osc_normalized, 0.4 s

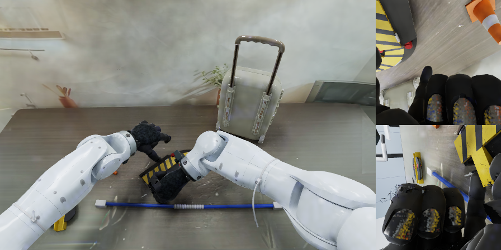R 415 97 25, 36 28 -89, 65 -76 2, 13, tips 16 -150 194, 13 -164 185, 3 -134 103, 12 -132 88, 23 -131 82. L 528 109 77, -6 -25 -97, 97 -26 1, 62, tips -56 124 191, -47 196 187, -32 128 99, -19 132 92, -5 139 85. Camera 79 -11 700, 67 2 -74, 0 -100 -2

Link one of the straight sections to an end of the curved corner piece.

[-0.004, -0.003, -0.058, 0.000, 0.000, 0.000, 1.00, 0.000, 0.000, 0.000, 0.000, 0.000, 0.000, 0.000, 0.000, 0.000, 0.000, 0.000, 0.000, 0.000, 0.000, 0.000, 0.000, 0.000, 0.000, 0.000, 0.000, 0.000, -0.40, 0.000, 0.000, 0.000, 0.000, 0.000, 0.000, 0.000, 0.000, 0.000, 0.000, 0.000, 0.000, 0.000, 0.000, 0.000]
